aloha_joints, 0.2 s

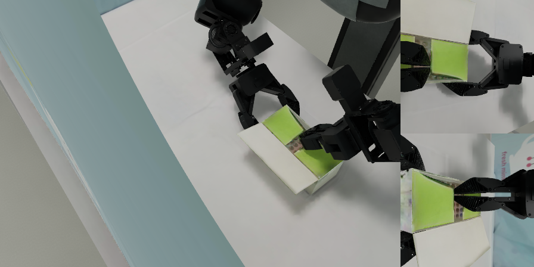R joints 16 -22 28 -109 15 7 54, 223 66 36, 5 87 -49, 100 -5 1, 79. L joints 28 27 -7 -134 -35 22 -82, 214 108 71, -2 -60 -80, -100 4 0, 0. Camera 703 335 894, -34 -39 -85, -75 66 0
[0.484, 0.470, -0.114, -2.346, -0.616, 0.389, -1.436, 0.00, 0.272, -0.378, 0.495, -1.901, 0.264, 0.116, 0.949, 0.85]

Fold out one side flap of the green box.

[0.480, 0.466, -0.120, -2.385, -0.625, 0.427, -1.464, 0.00, 0.268, -0.386, 0.505, -1.900, 0.262, 0.127, 0.944, 0.64]
